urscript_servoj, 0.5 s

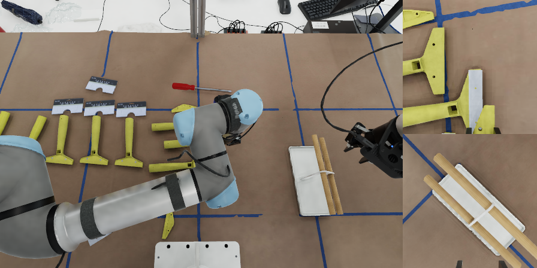R joints 48 -96 132 -91 121 -81, 350 -435 202, 0 0 -100, 72 69 0, 45. L joints -25 -155 -69 -84 -100 -64, 437 -60 58, 6 13 -99, -12 -98 -13, 26. Camera 188 6 779, 36 -2 -93, -2 -100 2
servoj([0.8329, -1.6779, 2.2977, -1.5959, 2.1085, -1.4208]) # right
rq_move(125) # right
servoj([-0.4326, -2.7001, -1.1978, -1.4607, -1.7512, -1.1251]) # left
rq_move(179) # left

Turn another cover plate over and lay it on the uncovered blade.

rq_move(127) # right
servoj([-0.4747, -2.7210, -1.0525, -1.5803, -1.7749, -1.0789]) # left
rq_move(255) # left
